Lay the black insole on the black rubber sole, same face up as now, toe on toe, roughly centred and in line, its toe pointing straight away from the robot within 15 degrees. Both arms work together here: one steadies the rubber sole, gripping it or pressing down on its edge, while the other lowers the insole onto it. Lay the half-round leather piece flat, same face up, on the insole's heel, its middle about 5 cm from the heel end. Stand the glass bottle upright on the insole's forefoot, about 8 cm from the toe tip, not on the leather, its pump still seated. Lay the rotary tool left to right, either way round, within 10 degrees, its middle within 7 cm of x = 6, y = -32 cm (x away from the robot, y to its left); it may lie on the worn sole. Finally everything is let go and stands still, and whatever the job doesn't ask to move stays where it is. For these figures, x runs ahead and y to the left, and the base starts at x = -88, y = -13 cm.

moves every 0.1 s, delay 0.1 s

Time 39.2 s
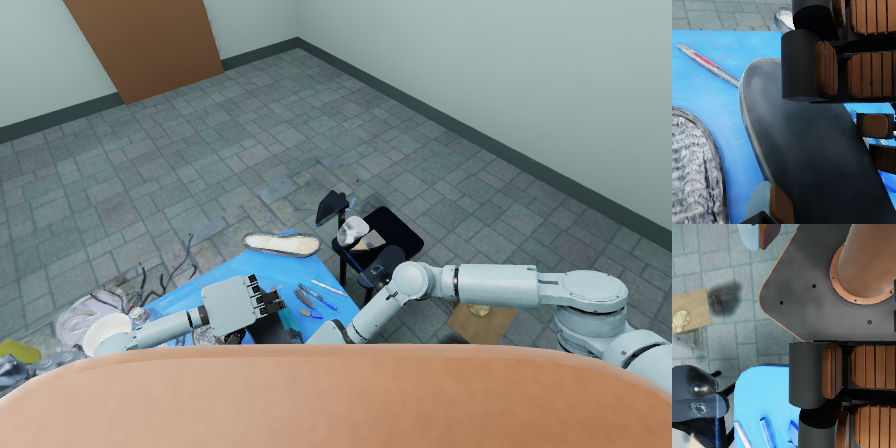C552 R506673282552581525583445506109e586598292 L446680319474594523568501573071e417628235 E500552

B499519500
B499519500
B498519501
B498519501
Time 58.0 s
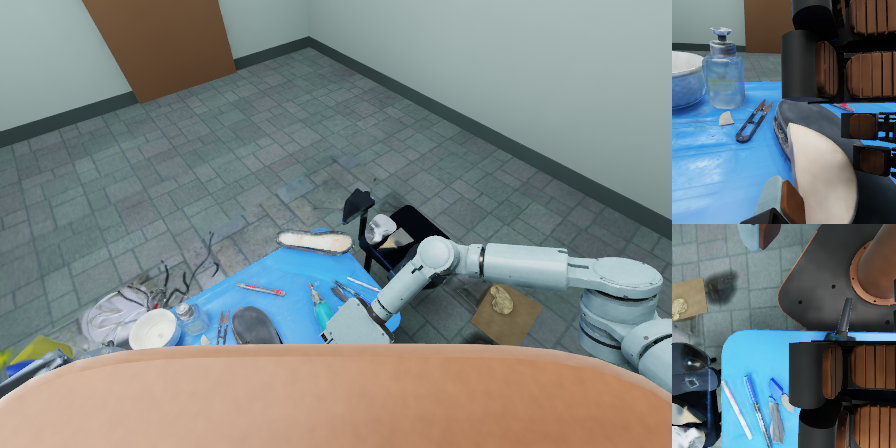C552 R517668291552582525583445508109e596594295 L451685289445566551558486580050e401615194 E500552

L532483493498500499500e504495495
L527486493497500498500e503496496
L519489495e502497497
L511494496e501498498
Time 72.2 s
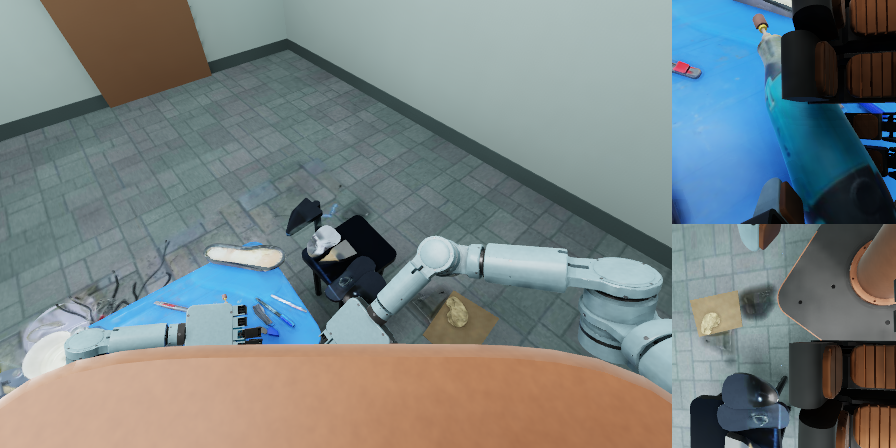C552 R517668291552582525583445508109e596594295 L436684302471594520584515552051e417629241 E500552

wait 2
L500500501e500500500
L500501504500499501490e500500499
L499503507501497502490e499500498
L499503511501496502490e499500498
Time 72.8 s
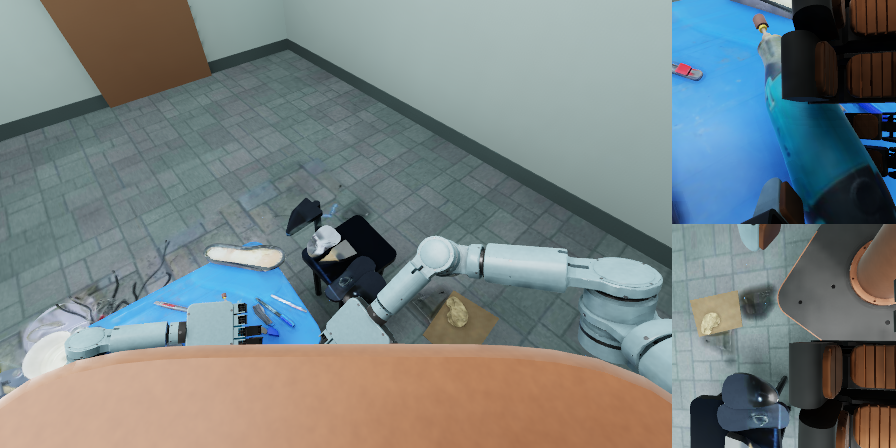C552 R517668291552582525583445508109e596594295 L436684304469593520582516554051e416628241 E500552

L499504514500495503490e498501499
L499504517501493504490e498501498
L498504519502492504490e498501497
L498505521502492504490e496501498
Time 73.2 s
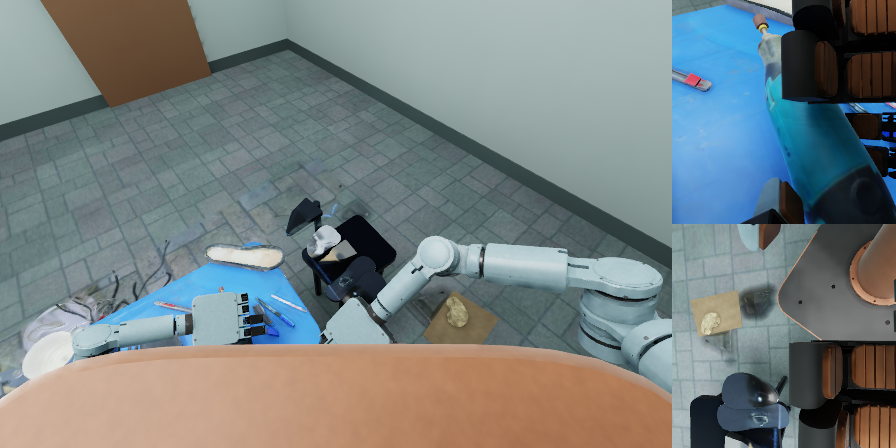C552 R517668291552582525583445508109e596594295 L435686311462591518575519563051e416629240 E500552

L498504523502491503490e496501498
L498502524502489503490e496501497
L498501524501488503490e495501496
L499501524502488503490e495501496
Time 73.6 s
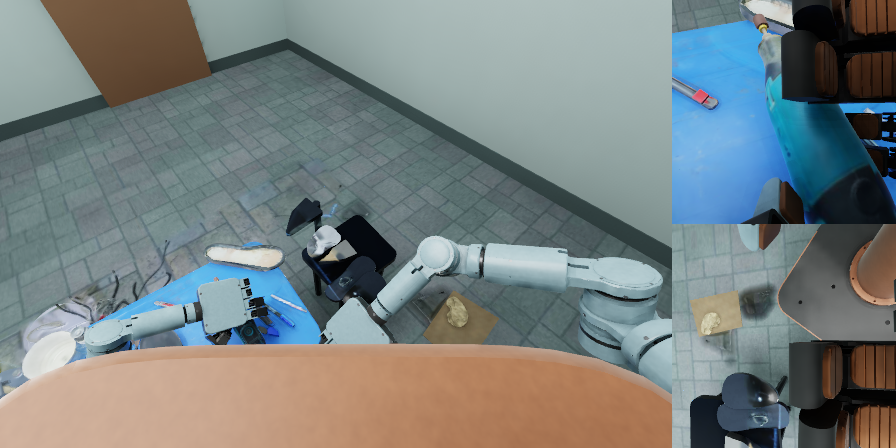C552 R517668291552582525583445508109e596594295 L434687321455589512563521575051e414629238 E500552

L498500524503487502490e495501495
L499499521502486501490e494501495
L498498521502486501490e494500495
L498497519502486500490e494500496
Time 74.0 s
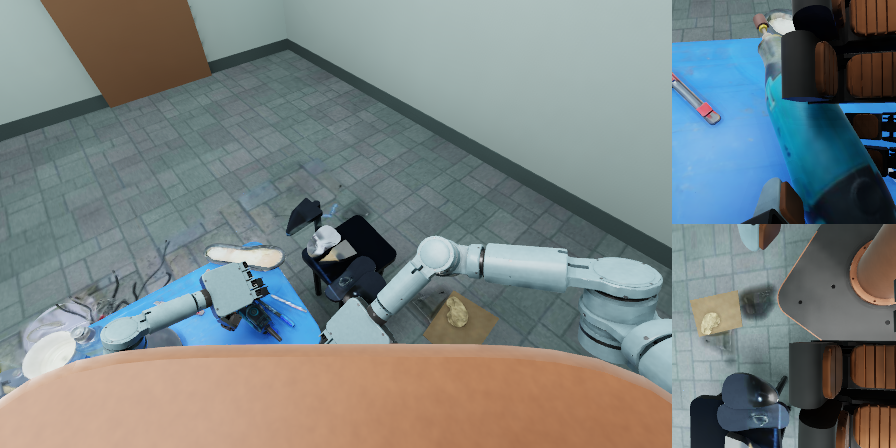C552 R517668291552582525583445508109e596594295 L433687331451587505544520587051e411629236 E500552

L498497517502485499490e494500495
L498496515502485499490e493500495
L498496512501485498490e493500495
L497497509501485498490e493500495
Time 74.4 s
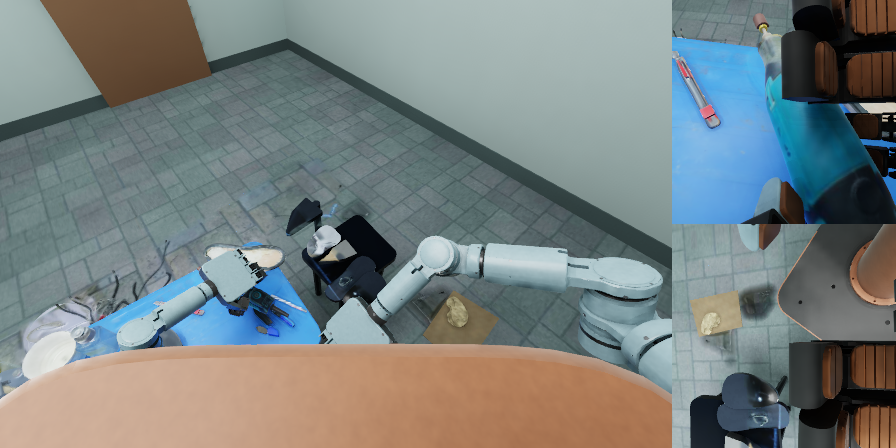C552 R517668291552582525583445508109e596594295 L432685338453588495522517596051e409629234 E500552

L496497506501486498490e493500495
L495497505502486497490e493500495
L496498502502486497490e492500495
L496499499500486496490e493500496
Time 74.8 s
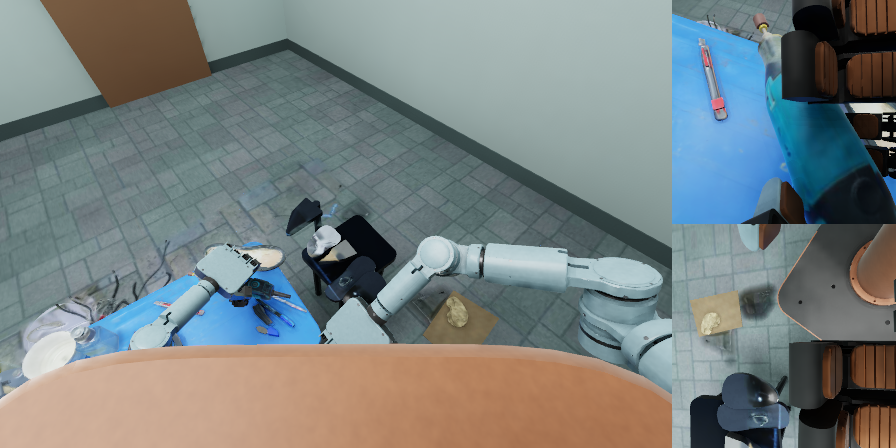C552 R517668291552582525583445508109e596594295 L430684340459590487500514599051e405629232 E500552

L495499498500488497490e493500496
L494499497501489498490e493500496
L494500496501489498490e494500496
L494500495500489498490e496499497
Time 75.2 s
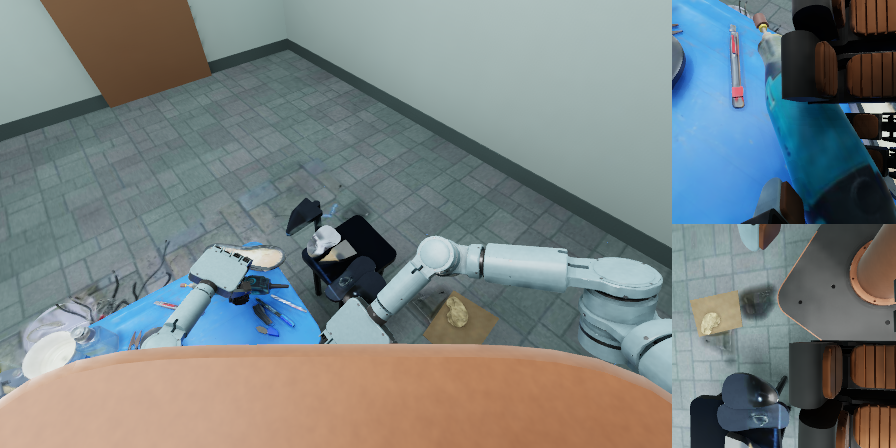C552 R517668291552582525583445508109e596594295 L427683339466592481482514597051e402628230 E500552

L496500494500491497490e496500497
L497500494500492497490e495500497
L495501494500494499490e496500498
L498501496501495499490e497500498
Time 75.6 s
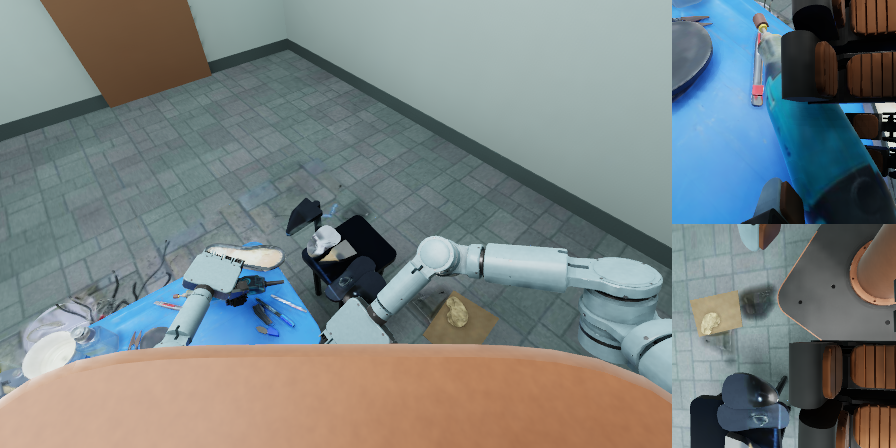C552 R517668291552582525583445508109e596594295 L425683337472593476470515594051e401628229 E500552

L497501497500496500490e498500499
L498500498e499500500
Le499500500
hold
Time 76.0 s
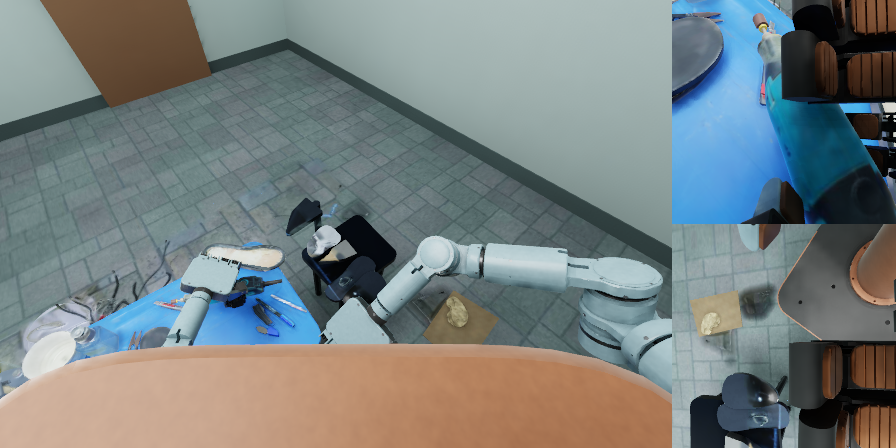C552 R517668291552582525583445508109e596594295 L424684336473593475467515593051e400628229 E500552

hold
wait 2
L499502502500498499490e501500503
L496507504499492499490e507501508
L494512507498485499490e516501516
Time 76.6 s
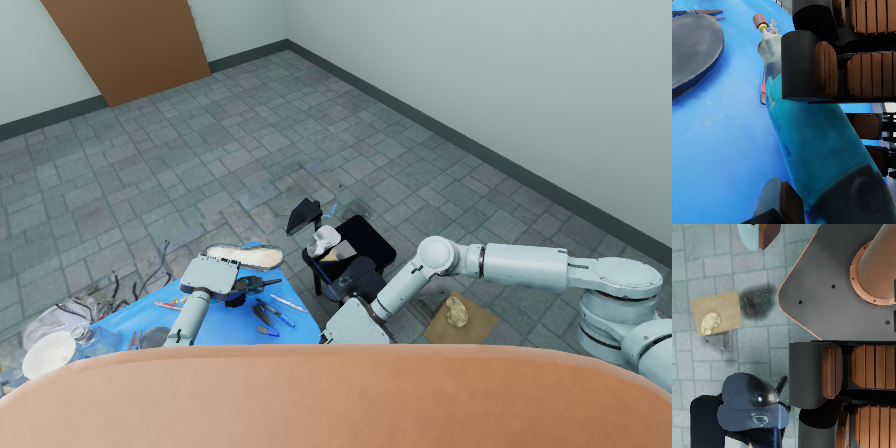C552 R517668291552582525583445508109e596594295 L423685336475593473462516591051e402628231 E500552

L495514508498480498490e523500522
L496512507498478500490e527498525
L501507506499479501490e529495527
L504502504501481501490e527493525
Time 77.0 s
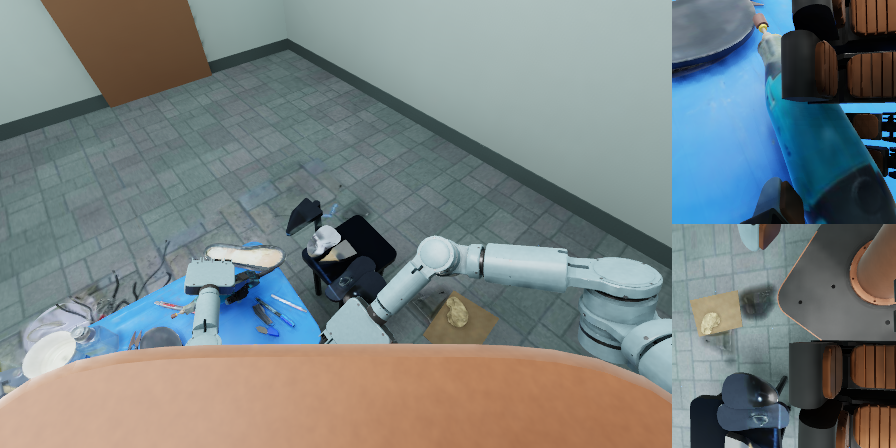C552 R517668291552582525583445508109e596594295 L421690339486592464434518573051e411627240 E500552

L506497502502483501490e524492522
L506494501502488502490e519493517
L503495501501494502490e511495510
L502498501e504498504
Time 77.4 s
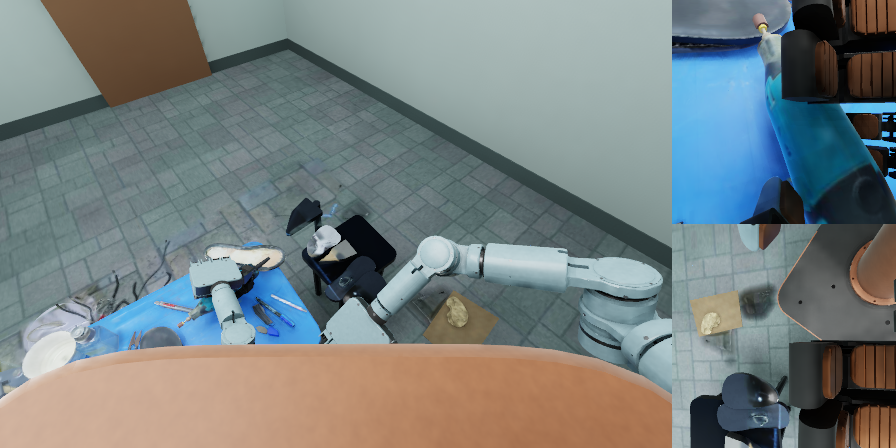C552 R517668291552582525583445508109e596594295 L423689339490593465421515560051e419625247 E500552

hold
hold
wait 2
L501506500e500500503
L501518501e499499509
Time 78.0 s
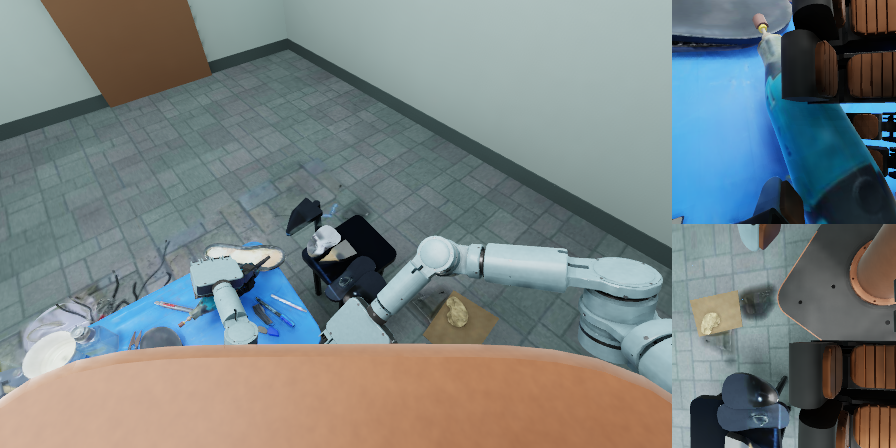C552 R517668291552582525583445508109e596594295 L423690339491593465421515560051e420624249 E500552

L500525500500502500490e498498512
L498520499e497499509
L498508499e499499505
hold
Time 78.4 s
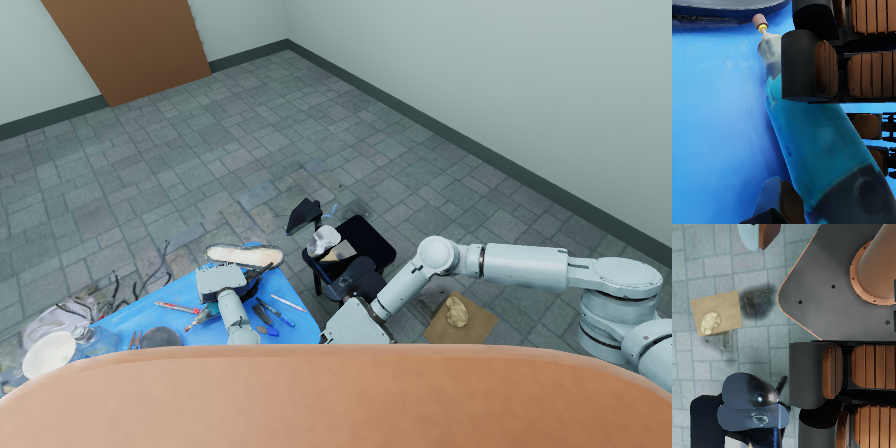C552 R517668291552582525583445508109e596594295 L423697339490593465422515561051e420624252 E500552

hold
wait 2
L500500501500500500540
L500501500500500500540
L500501500500500500537
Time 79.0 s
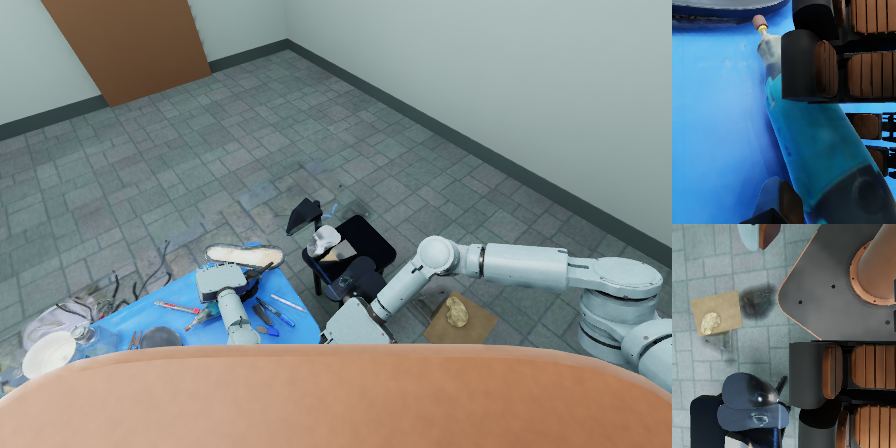C552 R517668291552582525583445508109e596594295 L423697340490593466422515561075e420624252 E500552

L500500500500500501510
hold
hold
hold
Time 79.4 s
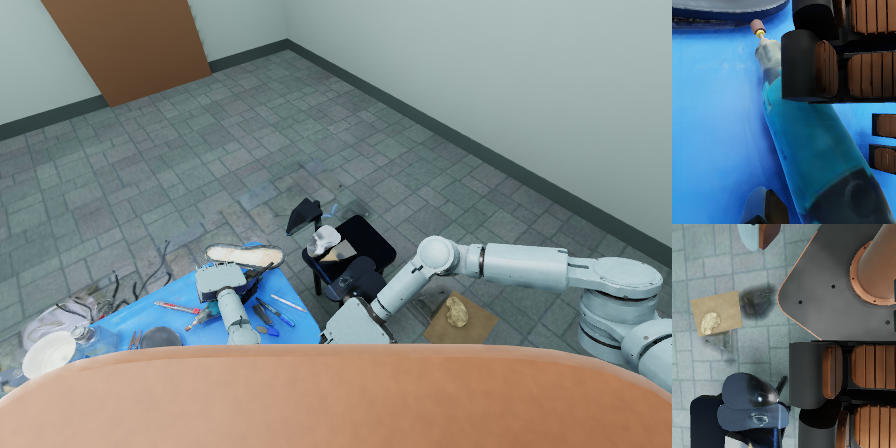C552 R517668291552582525583445508109e596594295 L423696340489593466422514561083e420624252 E500552

hold
L500495500
L500489500
L500487500
L500491500
L501491499
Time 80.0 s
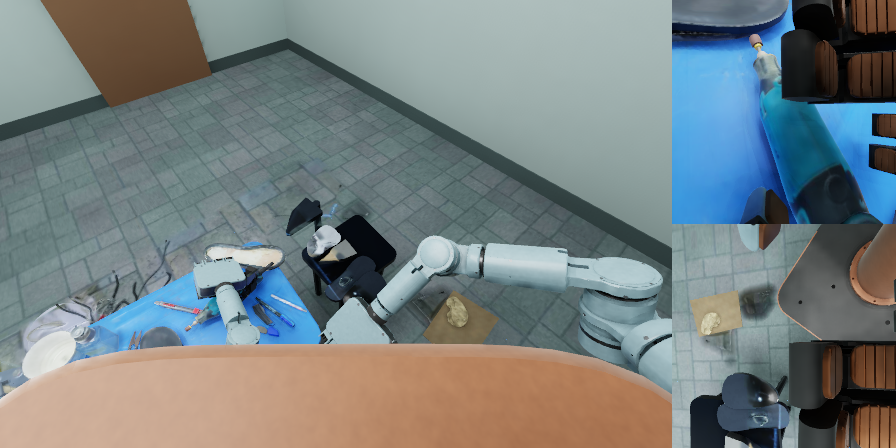C552 R517668291552582525583445508109e596594295 L423691341489594467422513561083e419624249 E500552

L500488500
L500487500
L501487500
L501487500
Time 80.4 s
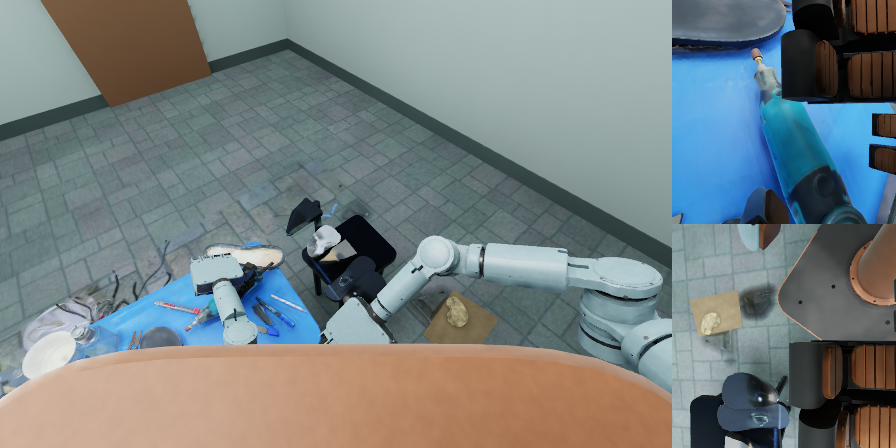C552 R517668291552582525583445508109e596594295 L423685340489593466422513562084e419625247 E500552

L500487500
L500487500
L501490500
L501496500
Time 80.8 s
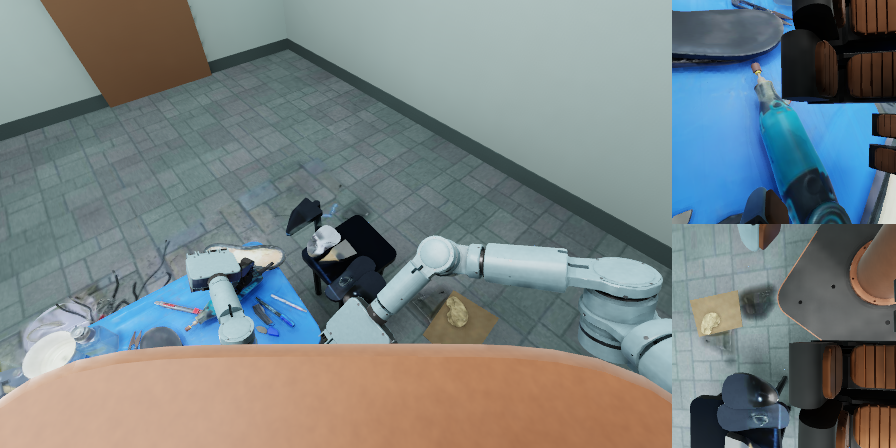C552 R517668291552582525583445508109e596594295 L423680340489593466422513562084e420625245 E500552

hold
hold
hold
L497500500e497501499
L492500500502500500500e490503498
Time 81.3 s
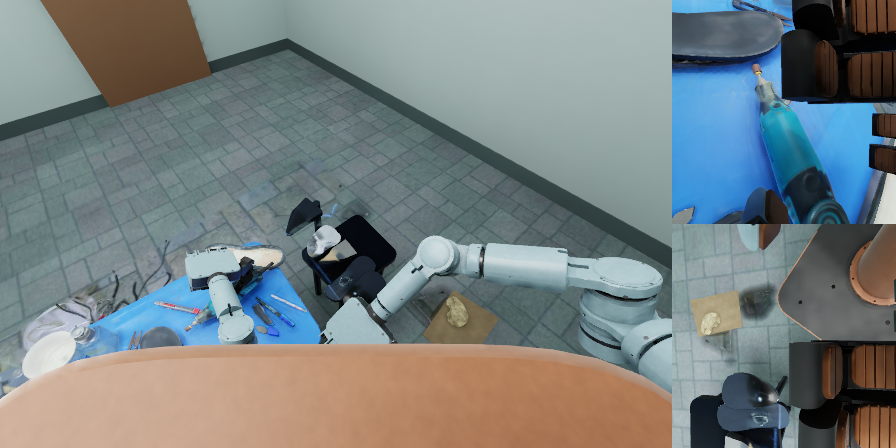C552 R517668291552582525583445508109e596594295 L423680340489594466422513561084e418625245 E500552

L484500500505500502500e481505496
L476501500506501503500e472506495
L470500499507502503500e463507494
L466499497508503504500e456505493
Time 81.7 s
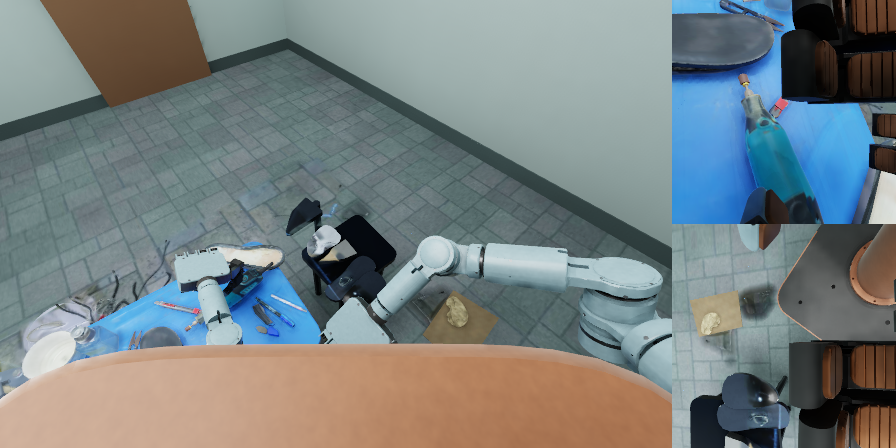C552 R517668291552582525583445508109e596594295 L414680340487596475423506563084e407627243 E500552

L462499495509504504500e450502493
L460498492509506504500e444497492
L458497488508507504500e441492492
L457497485506507504500e440486493
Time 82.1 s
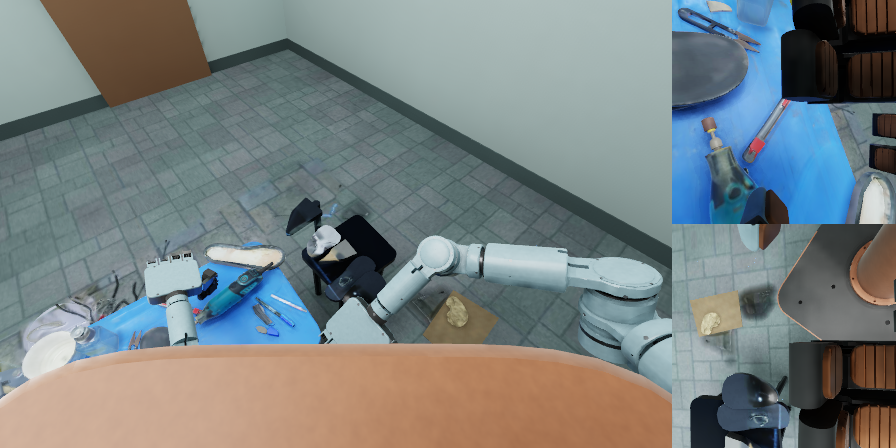C552 R517668291552582525583445508109e596594295 L397678337482598491428493569084e385625240 E500552

L457496482505508503500e440479494
L456495479504509502500e440473494
L456494476502509502500e444467496
L456492474500508502500e449463497
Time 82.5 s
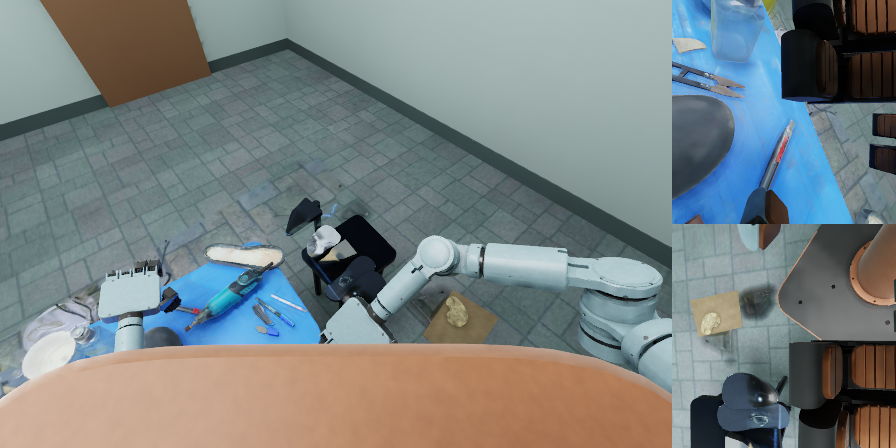C552 R517668291552582525583445508109e596594295 L379676329480598500437488577084e360614238 E500552

L457490473499507502500e455460498
L459489473498506502500e461458500
L461488475497505502500e467458501
L464487477496504501500e473460501
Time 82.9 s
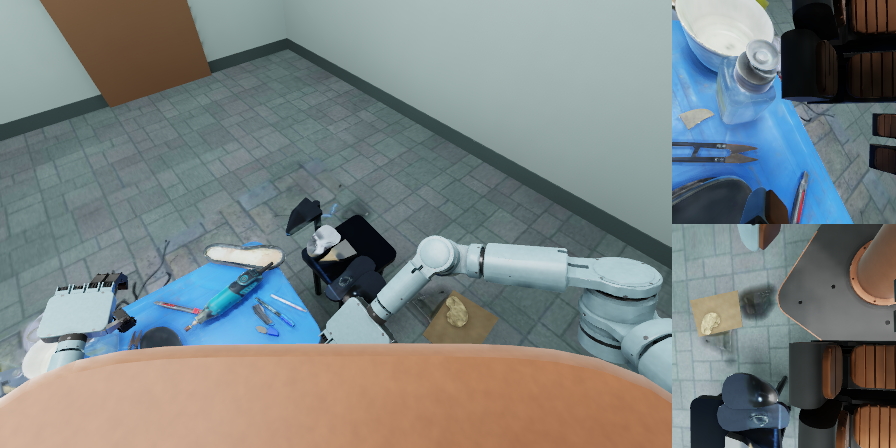C552 R517668291552582525583445508109e596594295 L361671317479598499445489583084e343598238 E500552

L468487479497503501500e479464501
L475489483498502501500e486472502
L482492487498501501500e490478502
L490495493e495487501
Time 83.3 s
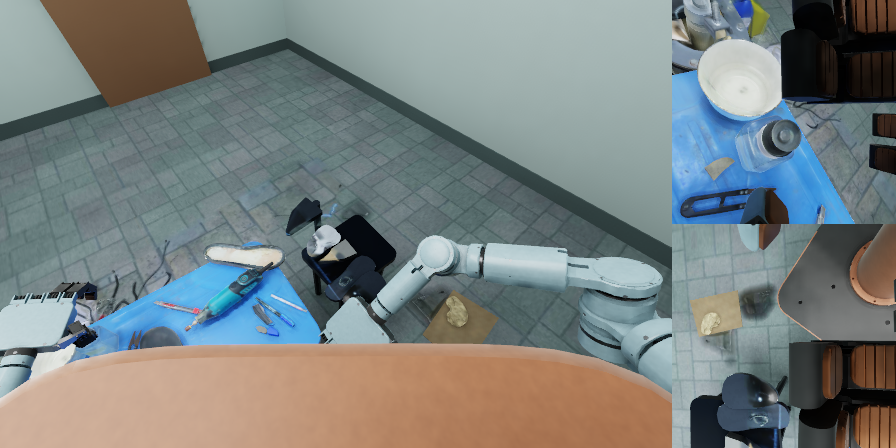C552 R517668291552582525583445508109e596594295 L350667309479598496448492585084e335586238 E500552

L496498498e498495500
hold
hold
hold
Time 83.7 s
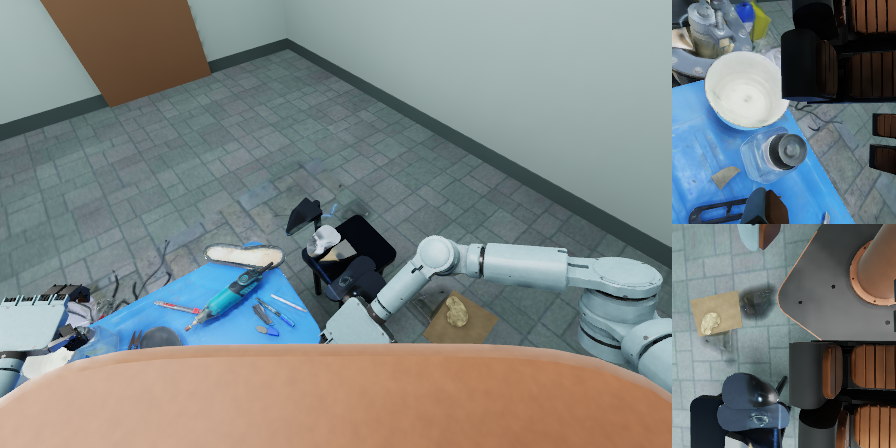C552 R517668291552582525583445508109e596594295 L349666309478598496448492585084e335584238 E500552

hold
L499503500e500501500
L497511500e503507499
L494520500e506515498
L493526499501501500500e510520497
L492530497e512523496
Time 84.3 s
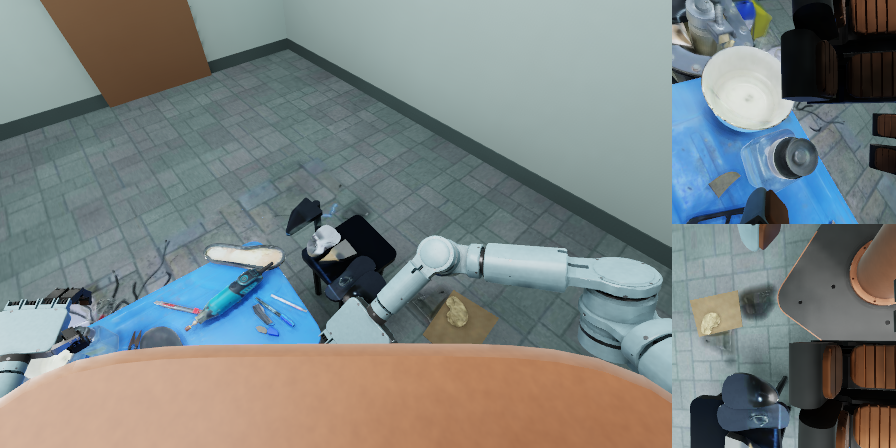C552 R517668291552582525583445508109e596594295 L347673309479598497448491585084e337589238 E500552

L490532494e513524496
L492530493499500500500e513521496
L494524493498499500500e511516497
L496515495e507510498
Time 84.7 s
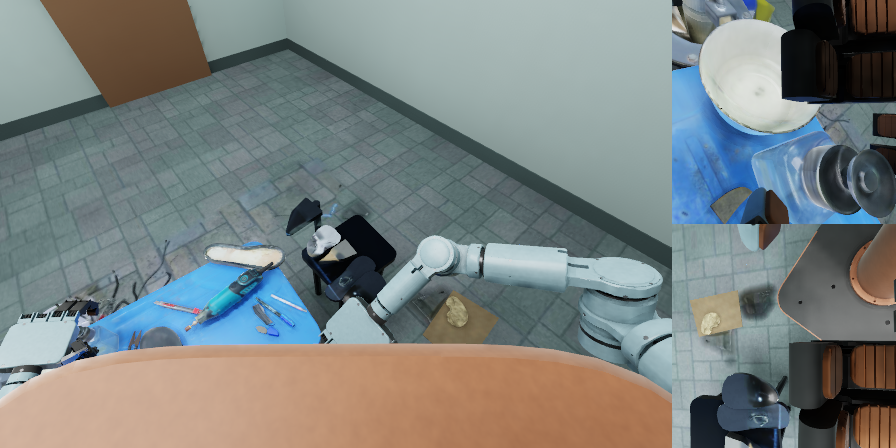C552 R517668291552582525583445508109e596594295 L344686306479598496448492585084e341597236 E500552

L499506498e503504499
hold
hold
hold
